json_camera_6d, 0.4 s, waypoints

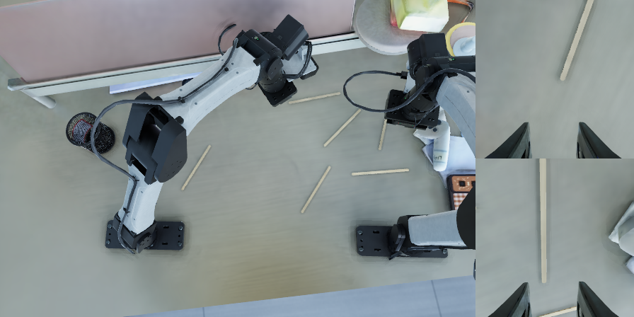R 377 -88 788, 12 21 97, 96 21 -17, 34. L 106 -165 837, 30 11 95, 48 84 -25, 34. Camera 860, -10 -24 -97
{"right": {"position": [0.377, -0.088, 0.788], "rotation": [0.238, -0.956, 0.174, 0.964, 0.210, -0.165], "gripper": 0.034}, "left": {"position": [0.106, -0.165, 0.837], "rotation": [0.825, -0.530, -0.198, 0.479, 0.841, -0.252], "gripper": 0.034}}

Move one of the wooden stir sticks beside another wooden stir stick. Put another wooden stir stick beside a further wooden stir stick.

{"right": {"position": [0.372, -0.083, 0.805], "rotation": [0.268, -0.941, 0.206, 0.958, 0.237, -0.162], "gripper": 0.033}, "left": {"position": [0.145, -0.168, 0.846], "rotation": [0.868, -0.440, -0.229, 0.381, 0.887, -0.262], "gripper": 0.033}}
